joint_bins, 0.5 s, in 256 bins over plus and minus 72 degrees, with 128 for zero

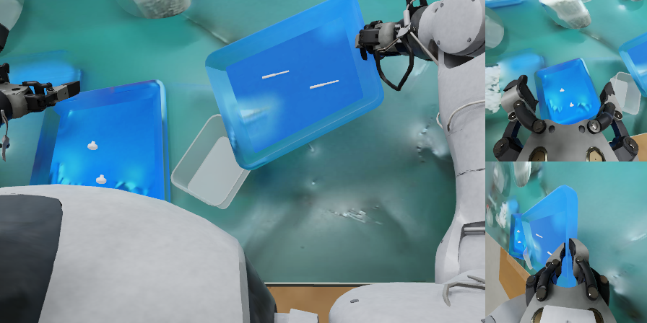R joints -56 -64 85 -76 -31 -11 70, 551 -234 174, 48 58 -66, 28 -81 -51, 6. L joints 90 -81 -101 -124 69 -12 -63, 451 288 240, 79 -14 -60, -16 -99 2, 121. Camera -3 -192 858, 43 19 -88, 7 -98 -17

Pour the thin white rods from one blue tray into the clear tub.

150 120 112 147 122 118 125 0 128 128 128 128 128 128 128 255
